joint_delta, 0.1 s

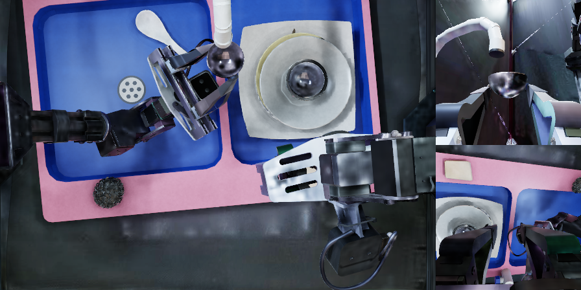R joints 4 -6 -7 1 90 -97, -28 -103 296, -4 20 -98, -19 96 21, 26. L joints 5 32 33 159 105 11, 108 -13 242, 40 -67 63, -86 -51 1, 43. Camera -2 0 859, -1 -1 -100, 0 -100 1

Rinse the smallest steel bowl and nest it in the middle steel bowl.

R448536447509517459501 L469475518496488502494
